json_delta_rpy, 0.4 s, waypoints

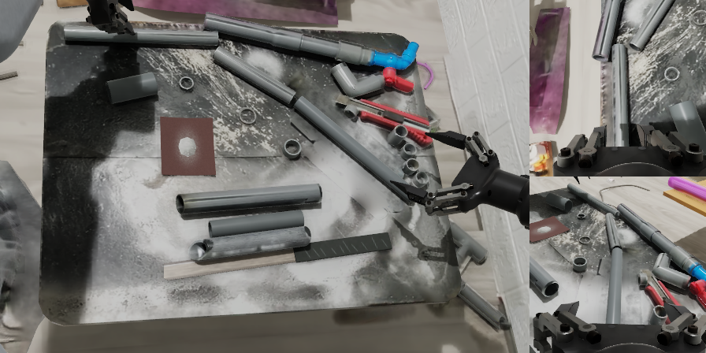R 489 -234 79, 58 59 -57, 74 -67 6, 97. L 709 158 71, 21 -37 -90, -98 -1 -22, 35. Camera 156 193 863, 35 -24 -90, -10 -97 22

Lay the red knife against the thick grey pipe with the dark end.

{"right": {"position": {"x": 63.9, "y": -11.1, "z": 4.6}, "rotation": {"roll": -9.6, "pitch": 3.4, "yaw": 9.4}}, "left": {"position": {"x": -0.1, "y": -0.2, "z": 0.0}, "rotation": {"roll": -0.1, "pitch": -0.1, "yaw": 0.1}}}
